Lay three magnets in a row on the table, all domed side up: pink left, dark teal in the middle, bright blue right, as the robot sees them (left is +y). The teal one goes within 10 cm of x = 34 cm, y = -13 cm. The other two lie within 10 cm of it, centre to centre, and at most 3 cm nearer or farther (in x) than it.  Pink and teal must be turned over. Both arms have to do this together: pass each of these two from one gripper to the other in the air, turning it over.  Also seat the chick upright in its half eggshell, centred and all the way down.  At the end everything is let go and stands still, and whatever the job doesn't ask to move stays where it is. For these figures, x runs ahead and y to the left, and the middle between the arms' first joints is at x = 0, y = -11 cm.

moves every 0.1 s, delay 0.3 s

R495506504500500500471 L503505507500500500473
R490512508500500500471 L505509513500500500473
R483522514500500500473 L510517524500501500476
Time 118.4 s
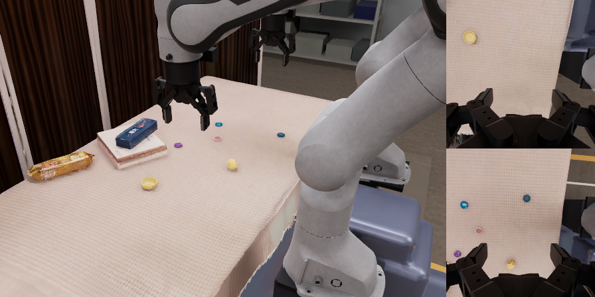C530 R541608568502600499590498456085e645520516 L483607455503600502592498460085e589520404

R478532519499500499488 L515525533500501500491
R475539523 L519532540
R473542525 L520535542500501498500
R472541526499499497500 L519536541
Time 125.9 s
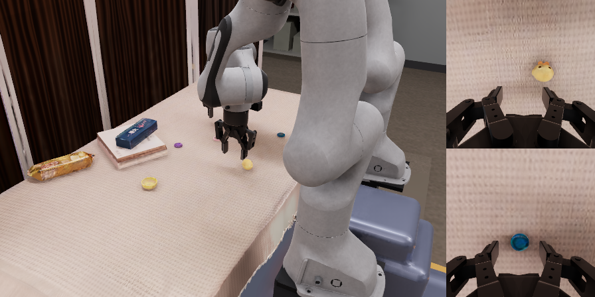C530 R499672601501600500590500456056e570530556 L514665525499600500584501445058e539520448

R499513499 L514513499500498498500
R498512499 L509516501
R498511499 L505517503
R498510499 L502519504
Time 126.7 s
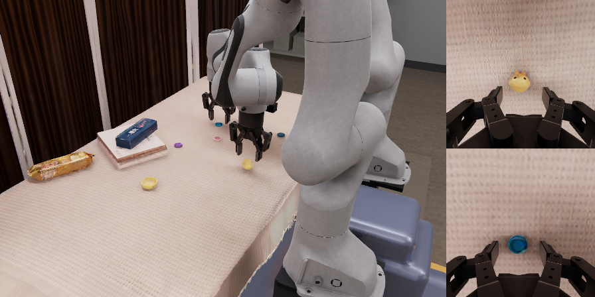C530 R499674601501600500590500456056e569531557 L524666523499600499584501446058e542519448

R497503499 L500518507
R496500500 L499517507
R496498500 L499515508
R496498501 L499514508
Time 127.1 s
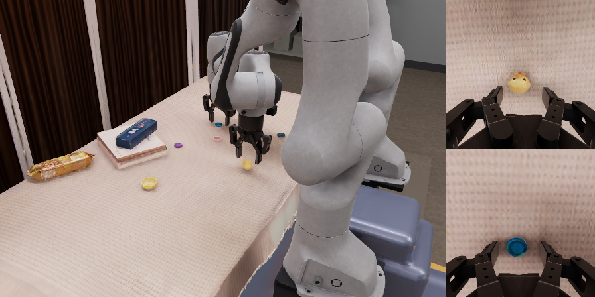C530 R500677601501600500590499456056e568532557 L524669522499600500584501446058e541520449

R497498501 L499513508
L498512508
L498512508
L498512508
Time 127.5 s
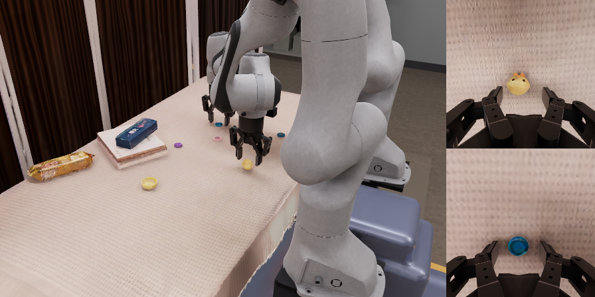C530 R499677601500600500590500456056e568532558 L524670522499600499584501446058e540520450

R502501499 L499511508
R502501499 L499509507
L499506506
L499502504
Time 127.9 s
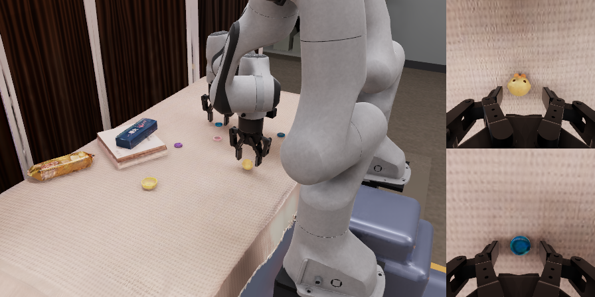C530 R498676601500600500590500456056e568532557 L524671523499600500584501446058e539521451

L500499502
L500497500
L500496499
L500496498
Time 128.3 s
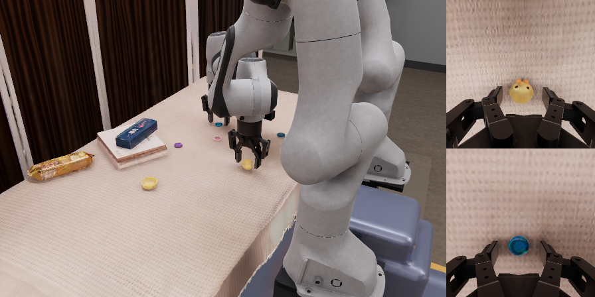C530 R499677601501600500590499456056e568532558 L524674524501600500584499446058e537523453

L500496498
L500496498
L500496498
L500496498
L500496498
L500496497
L500497497
L501498497
L501499496
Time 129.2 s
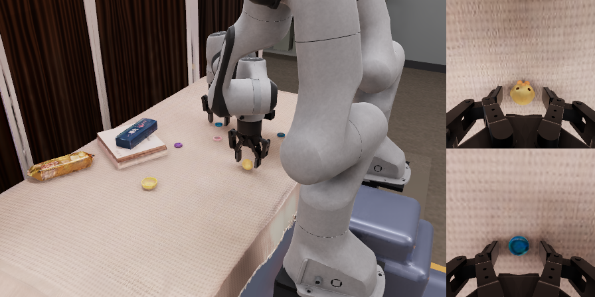C530 R499677601501600500590499456056e568532558 L524674525501600500584499446058e537523454

L502500496
L502501496
L501501497
hold
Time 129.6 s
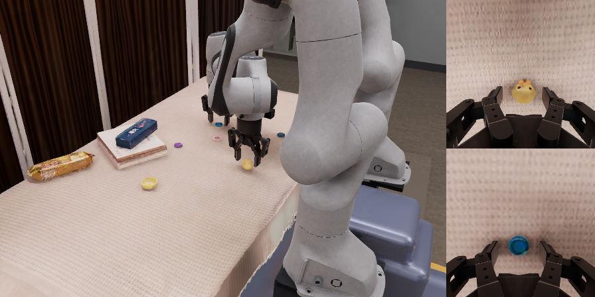C530 R499677601501600500590499456056e568532558 L523673525500600500584500446058e537522453

hold
hold
hold
R500500501500500501460 L500500501500500500460
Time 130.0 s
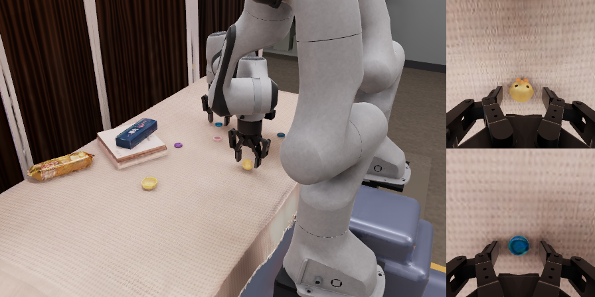C530 R499677601501600500590499456056e568532558 L524673524500600500584500446058e538522453

R500500501500500501460 L500500501500500500460
R500500501500500501460 L500500501500500500460
R500500501500500501461 L500500501500500500460
R500500501500500501473 L500500501500500500474
R500500501500500501473 L500500500500500500473
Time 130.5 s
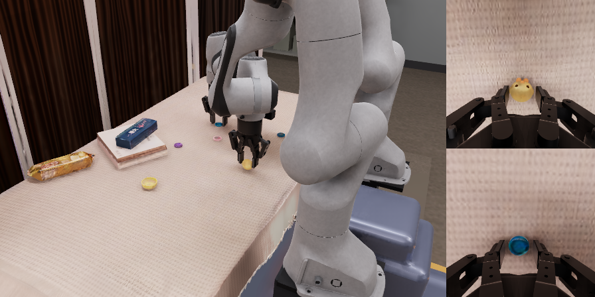C530 R499677601501600500590499456033e568532558 L524673524500600500584500446033e538522453

R500500501500500501473 L500500500500500500473
hold
hold
hold
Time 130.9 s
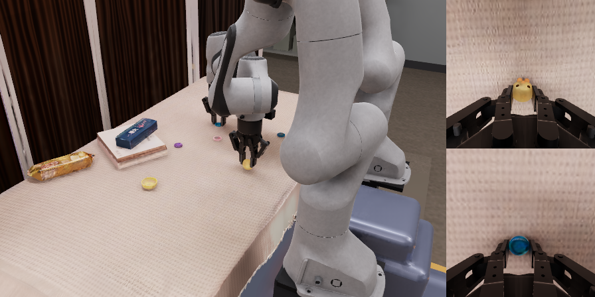C530 R498677601500600500589500455027e568532558 L524673524500600500584500446027e538522453

hold
R502496499 L500496500
R501492498 L500491500
R502482494 L500478500500498500490
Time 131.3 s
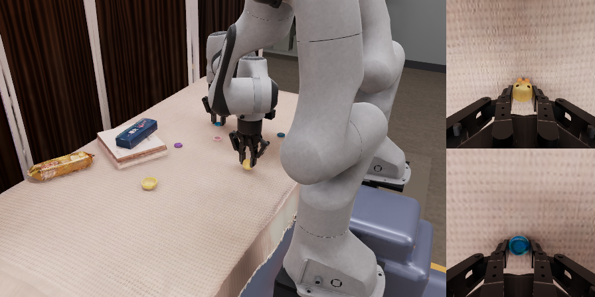C530 R498676601500600500589500455027e568532558 L524673524500600500584500446027e538522453

R504472490 L499467500500496500490
R507468479 L490458496500491499490
R512468468 L481454493500488499490
R515474465 L478461491500489500490
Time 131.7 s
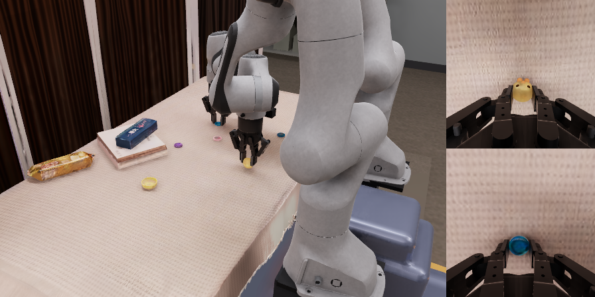C530 R498676601500600500589500455027e568532558 L524672524500600500584500446027e538522452

R519479457 L471470487500487500490
R521484453 L467479486501485499490
R522487449 L462488484501480498490
R522489447 L457493482501476498490
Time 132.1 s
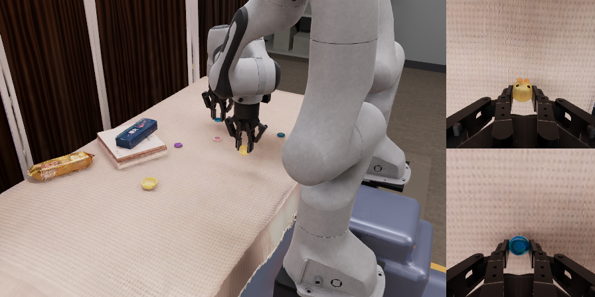C530 R498670597498600500590501456027e572528554 L519658524499600499590501457027e546517444

R522490447 L455497482501474497490
R523490448 L455499484501473497490
R523490449 L456499486501472497490
R523490450 L457499489501472498490
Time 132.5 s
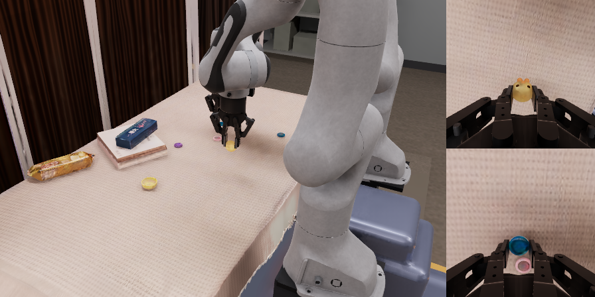C530 R503668584500600499590500456027e576524549 L508654519498600499597502475027e547515439

R522490450 L457500492501472498490
R522491451 L457501493501472497490
R522491451 L455503493501472497490
R522491452 L454505493500472497490
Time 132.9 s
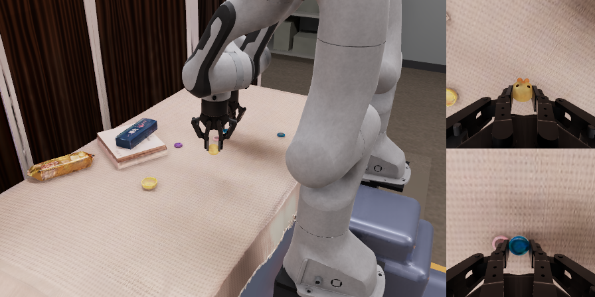C530 R507668570500600498590499456027e580521544 L495653513498600499600502503027e545515438

R522492453 L452508494500472497490
R522493453 L451510494500472497490
R522495454 L449512494500473497490
R522498454 L447513493500473497490
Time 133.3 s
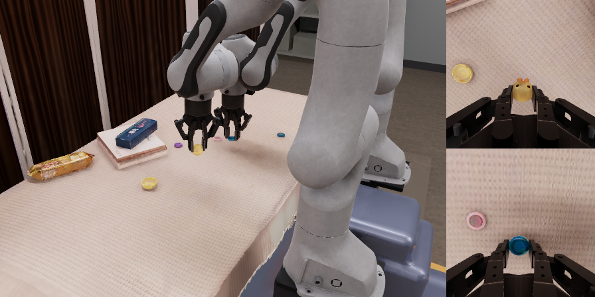C530 R511668557500600498590499456027e583519540 L485651509497600500596503527027e543516437

R521503459 L446514492500475497490
R519507463 L446515492500476497490
R515510474 L447519492500479497490
R511511484 L451522493500482498490
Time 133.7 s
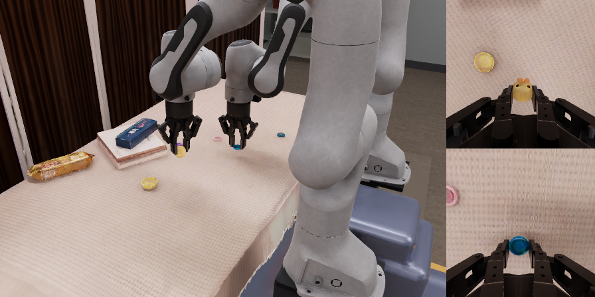C530 R516669542500600498589499455027e586517536 L471651504498600500583502556027e538517438

R508511492 L460522496500487498490
R505511496 L468526499500490498490
R504510497 L475528501500492498490
R503509498 L478528502500494498490
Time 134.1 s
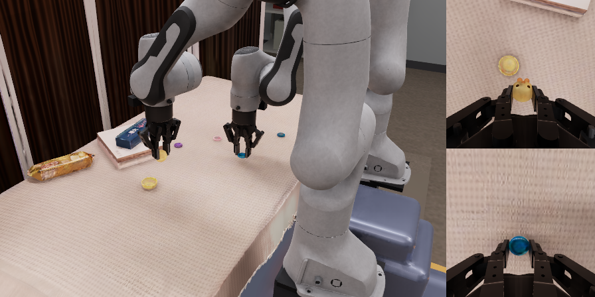C530 R519671535499600499590500456027e586517534 L459652500498600500569501572027e531519439

R503508498 L479527503500495499490
R502507499 L480524503501496499490
R502506499 L483523503
R501506499 L485522503
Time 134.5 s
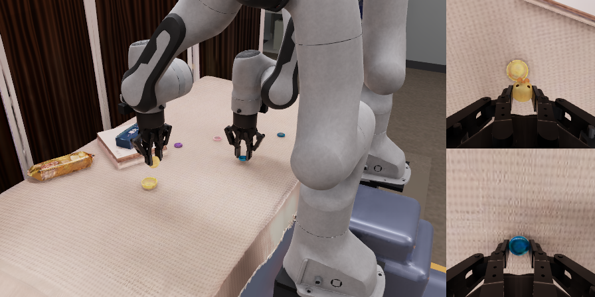C530 R520674534499600499590500456027e584518534 L454656499500600499563501578027e527522441

R501505499 L487522503
R501505499 L488522503
R501505498 L488521503
R501504498 L487519503
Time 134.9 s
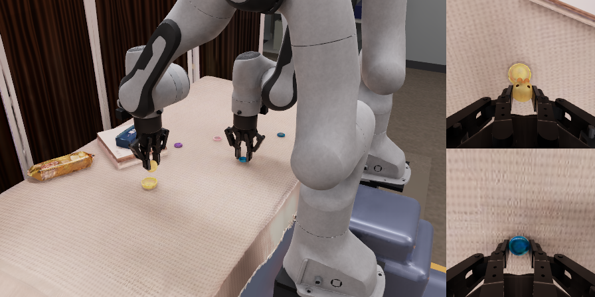C530 R520675534499600499590500456027e583519534 L453660498500600499561500579027e524523442

R501504498 L487516503
R501503498 L487514503
R500503498 L487512503
R500503498 L488512502
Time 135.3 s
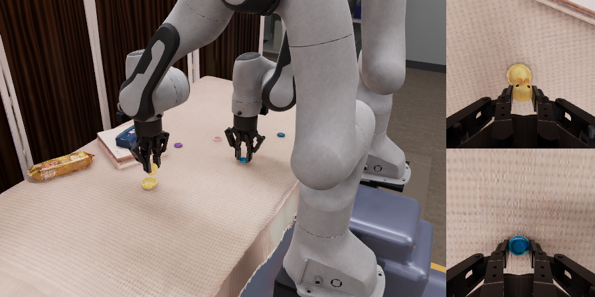C530 R520675534499600499590500455027e582519534 L453662499501600500561500579027e523524443

R500502499 L489512502
L493510502
L496506502
L499502501
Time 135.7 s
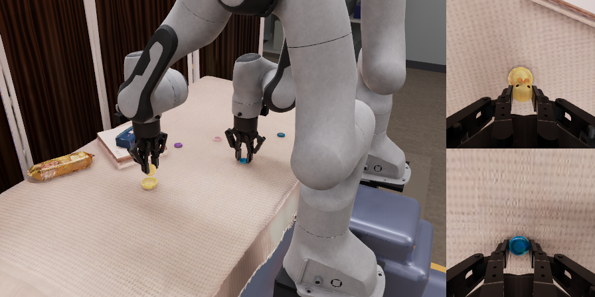C530 R521676534500600500590500455027e581519534 L451663499500600500560500580027e521525444

L501498500
L502495499
L502495499
L502495499
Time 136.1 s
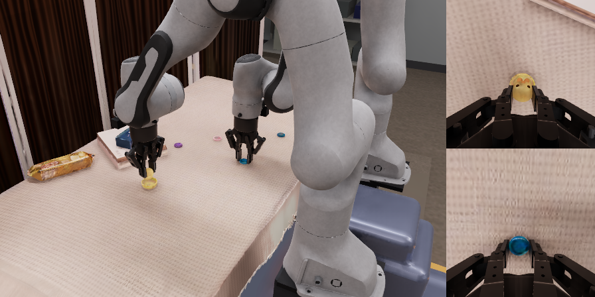C530 R521676534500600500589500455027e581519534 L449667499501600500560500580027e518527445

L503496499
L503496498
L503496498
L503496498
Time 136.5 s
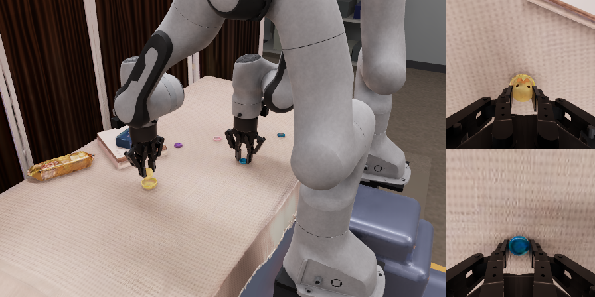C530 R521676534500600500589500455027e581519534 L449666499501600500561500580027e518527445

L503497498
L504498498
L505500497
L505501497
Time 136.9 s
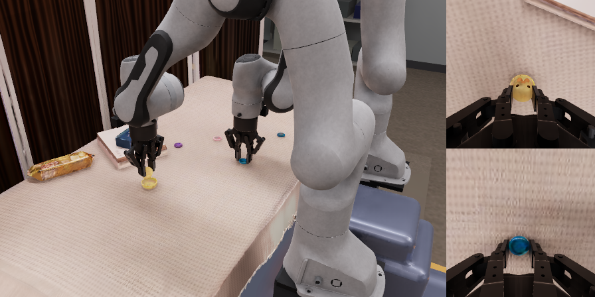C530 R520676534499600500589500455027e581519534 L449666500500600500561500579027e519527445

L504501498
L502500499
hold
hold
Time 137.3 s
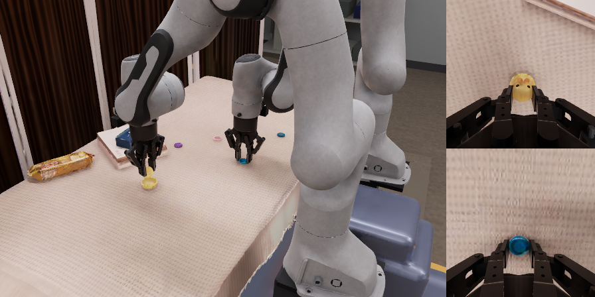C530 R520676534499600500589500455027e581519534 L449665499500600500561500579027e519527445

hold
hold
R500500500500500500521
R500500500500500500521
R500500500500500500521
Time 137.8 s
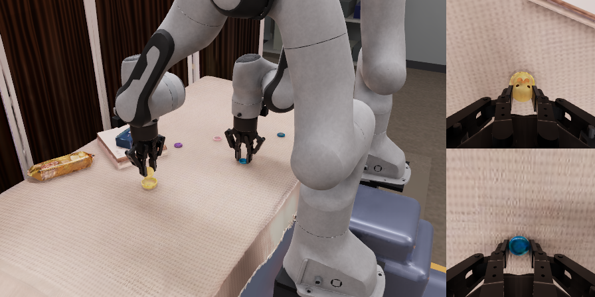C530 R520676534499600500589500455027e581519534 L450665499500600500561500580027e519527445

R500500500500500500514
hold
hold
hold
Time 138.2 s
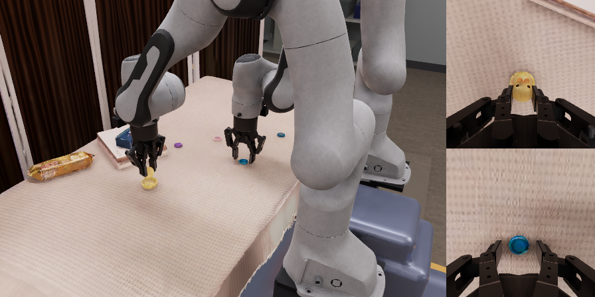C530 R520676534499600500589500455047e581519534 L450665499501600500561499580027e519527445

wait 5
R500495500 L499501500
R500490500 L499503500
R498481504 L499505500
R495471509 L499507500
R489467521500500501508 L499510500
R484467530500499501508 L499513500
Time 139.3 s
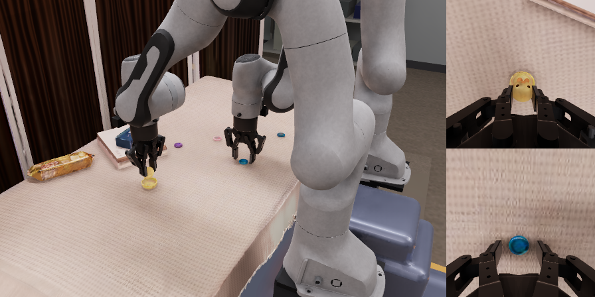C530 R520676534500600500589500455048e582519534 L450665499501600500561499580027e519527445

R480473537499499501507 L499515500
R479480540 L499518500
R478488541 L499518500
R478493541 L498518501
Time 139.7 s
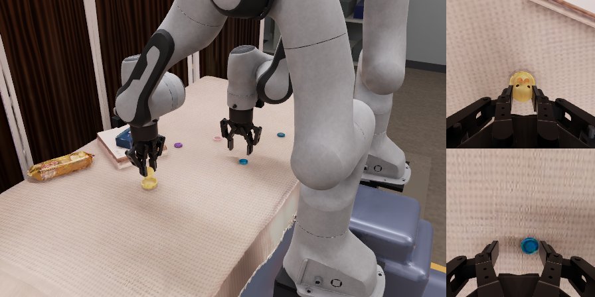C530 R517670540501600501589500455056e585518535 L450666499501600500561499580027e519527445

R476498539 L497517502
R475503538 L496516502
R474508537 L496515502
R474510536 L495514502
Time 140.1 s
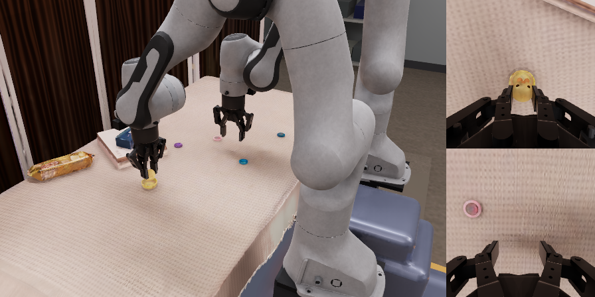C530 R510665553500600502589501455056e586518538 L451667498502600500561499580027e519527445

R479510525 L495513502
R482512521 L495512502
R484513516 L495512502
R486513514 L495511502
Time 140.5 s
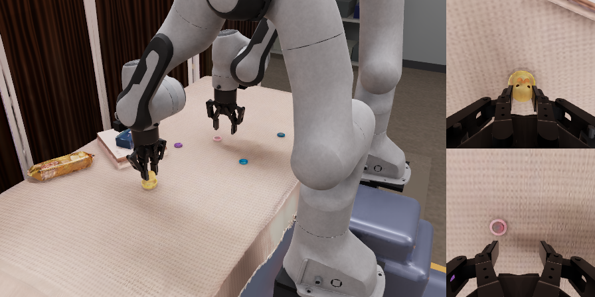C530 R505666564500600502589501455056e581520542 L451668498502600500561499580027e518528446

R489509509 L496511501
R491510506 L497508501
R493511502 L497504501
R494511500 L498500502
